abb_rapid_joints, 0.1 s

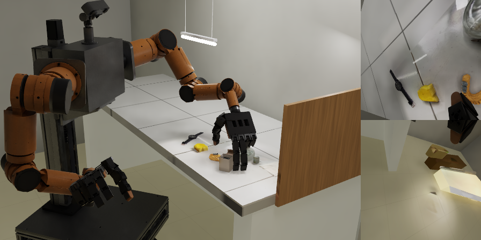R joints 85 -99 55 69 -104 -126 -44, 335 -547 119, 77 0 -64, 1 100 0, 150, tips -94 -46 167, -184 -207 115, -160 -231 111, -37 -90 42, -19 -109 35. L joints -124 -86 -103 69 -41 -66 -130, 530 144 54, -47 28 -84, 83 -20 -53, 151, tips -95 47 166, -181 206 116, -159 229 105, -37 91 42, -18 109 35. Camera 949 -1612 854, -33 88 -34, 94 35 0
T_ROB_R: MoveAbsJ [85.1,-98.7,55.3,69.2,-104.0,-125.9,-44.0], vmax, fine, tool0;
T_ROB_R: g_MoveTo 150.0;
T_ROB_R: Set_thumb [-94.1,-45.6,167.2];
T_ROB_R: Set_index [-184.3,-207.0,115.2];
T_ROB_R: Set_middle [-160.1,-230.6,111.4];
T_ROB_R: Set_ring [-37.5,-90.5,42.3];
T_ROB_R: Set_little [-19.1,-109.1,34.6];
T_ROB_L: MoveAbsJ [-124.0,-85.7,-103.1,69.2,-41.1,-65.7,-129.8], vmax, fine, tool0;
T_ROB_L: g_MoveTo 150.5;
T_ROB_L: Set_thumb [-95.0,47.2,166.3];
T_ROB_L: Set_index [-181.2,205.8,116.4];
T_ROB_L: Set_middle [-159.0,228.6,105.3];
T_ROB_L: Set_ring [-37.1,90.6,42.5];
T_ROB_L: Set_little [-18.1,108.9,35.3];

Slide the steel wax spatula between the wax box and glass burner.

T_ROB_R: Set_index [-183.6,-206.5,116.1];
T_ROB_R: Set_middle [-160.0,-230.5,111.6];
T_ROB_R: Set_ring [-37.8,-90.7,41.6];
T_ROB_R: Set_little [-19.3,-109.2,34.3];
T_ROB_L: MoveAbsJ [-124.6,-85.7,-103.1,69.2,-40.8,-66.2,-130.3], vmax, fine, tool0;
T_ROB_L: g_MoveTo 150.0;
T_ROB_L: Set_thumb [-94.8,47.6,166.2];
T_ROB_L: Set_index [-181.0,205.6,116.7];
T_ROB_L: Set_middle [-158.8,228.6,105.9];
T_ROB_L: Set_ring [-36.8,90.6,43.3];
T_ROB_L: Set_little [-18.2,109.0,35.5];
